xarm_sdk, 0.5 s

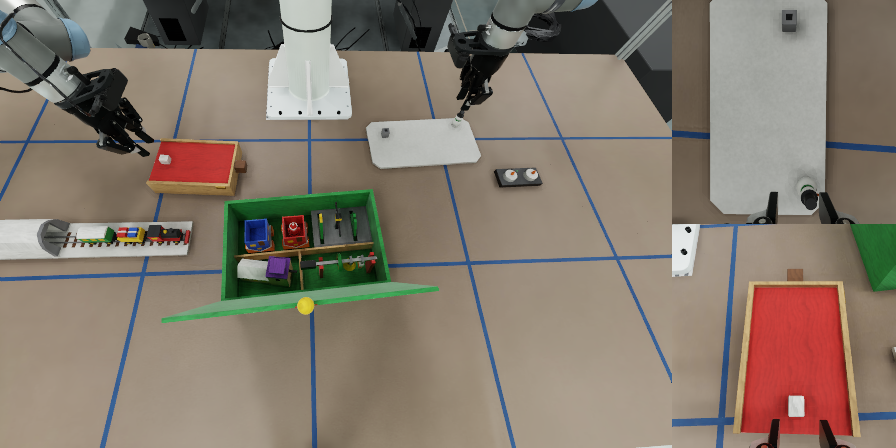R 307 -401 109, 2 34 -94, 100 -6 0, 37. L 179 424 124, 0 0 -100, -100 -6 0, 38. Camera 804 7 707, -41 7 -91, 6 100 5
right.set_servo_cartesian([307.3, -401.3, 109.1, -179.9, -19.9, 86.4])
right.set_gripper_position(362)
left.set_servo_cartesian([179.1, 424.5, 123.9, 179.9, 0.1, -86.8])
left.set_gripper_position(365)

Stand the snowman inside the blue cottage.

right.set_servo_cartesian([307.1, -401.2, 109.1, -179.9, -19.9, 86.4])
right.set_gripper_position(367)
left.set_servo_cartesian([169.2, 438.4, 120.1, 179.9, 0.1, -86.7])
left.set_gripper_position(366)
